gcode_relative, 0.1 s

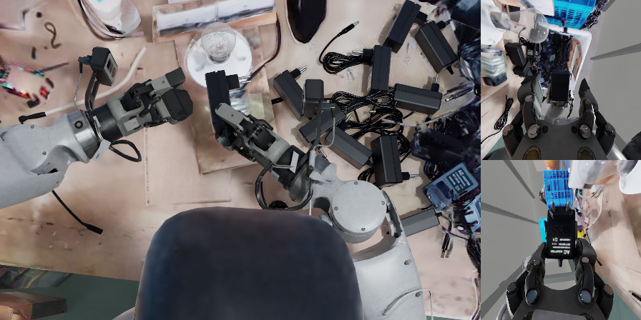R 388 50 216, 54 83 -12, -10 -7 -99, 53. L 429 117 209, 54 -84 -3, 16 7 98, 68. Camera 142 0 1280, 17 2 -99, 10 -100 0

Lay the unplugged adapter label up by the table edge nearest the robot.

T1 G91 G1 X-7.2 Y-5.6 Z-2.6 A-1.8 B-2.8 C1.3 S12.0
T2 G91 G1 X-5.1 Y4.6 Z1.2 A1.1 B0.7 C-0.1 S68.4
